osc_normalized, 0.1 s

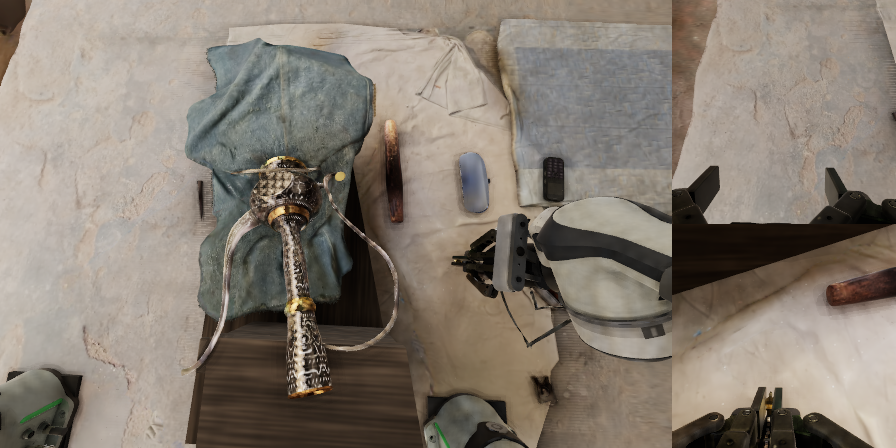R 351 -445 75, 8 48 -88, 99 -16 1, 10. L 345 528 381, 46 -1 -89, 0 -100 1, 88. Camera 297 -196 685, 20 3 -98, 5 -100 -2

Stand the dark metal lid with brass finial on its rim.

[0.009, -0.025, -0.028, 0.000, 0.000, 0.000, 1.00, 0.000, 0.000, 0.000, 0.000, 0.000, 0.000, -1.00]
